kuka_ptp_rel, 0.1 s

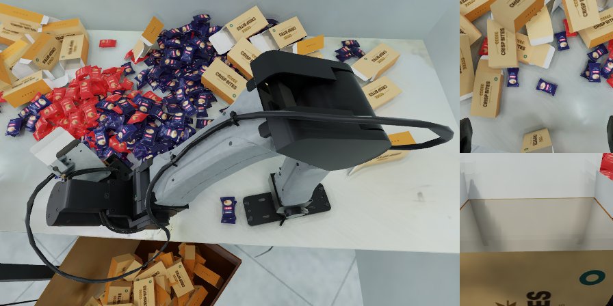R joints 90 91 47 3 38 31, 103 0 130, 61 60 -51, 68 -73 -5, 67. L joints 13 76 98 -83 7 11, 278 441 315, 49 -1 -87, 0 -100 1, 98. Camera -121 -246 599, 43 -7 -90, -18 -98 -1

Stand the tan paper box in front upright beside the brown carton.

R: PTP_REL {A1 0.58, A2 2.32, A3 -1.33, A4 6.43, A5 0.99, A6 -2.99}
R: GRIP(65.4)
